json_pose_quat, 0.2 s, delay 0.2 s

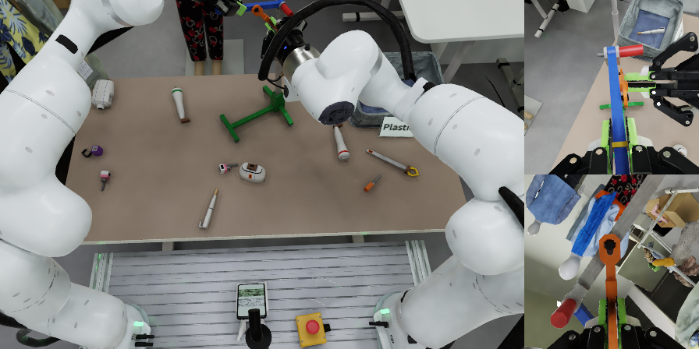R 620 -53 396, 93 30 -22, -37 72 -58, 11. L 606 26 463, 31 -60 -74, -89 -46 0, 17. Camera -140 -8 1093, 45 -1 -89, -4 -100 -1
{"right": {"position": [0.620, -0.053, 0.396], "rotation": [0.618, -0.358, 0.693, -0.101], "gripper": 0.011}, "left": {"position": [0.606, 0.026, 0.463], "rotation": [0.187, 0.797, -0.485, 0.307], "gripper": 0.017}}

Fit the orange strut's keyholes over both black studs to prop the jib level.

{"right": {"position": [0.623, -0.052, 0.396], "rotation": [0.618, -0.358, 0.693, -0.100], "gripper": 0.000}, "left": {"position": [0.605, 0.026, 0.463], "rotation": [0.188, 0.797, -0.485, 0.308], "gripper": 0.000}}
